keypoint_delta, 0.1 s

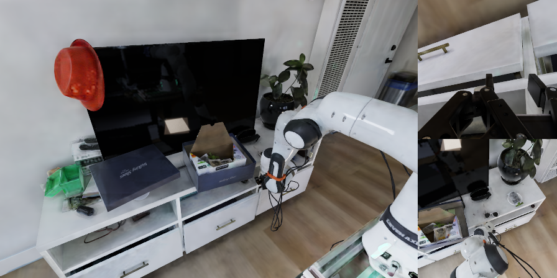R 357 899 911, 14 94 31, -98 18 -9, 45. Camera 1229, 0 53 85, 100 -1 0

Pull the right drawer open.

R498502501504500500496502500
